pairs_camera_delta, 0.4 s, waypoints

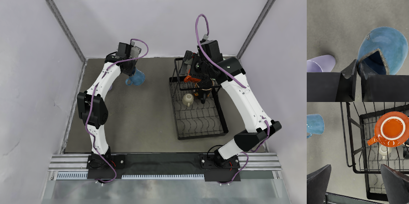R 167 -135 785, -21 -27 94, 95 16 26, 84. L -141 -181 997, 14 -15 98, 89 45 -6, 4. Camera 962, -3 -48 -88

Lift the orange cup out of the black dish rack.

R: position x=+45 y=-6 z=+30 rotation rx=-8.8 ry=+18.5 rz=-0.1 grip=+1 | L: position x=-27 y=+10 z=+43 rotation rx=-4.8 ry=-15.2 rz=+8.2 grip=-4
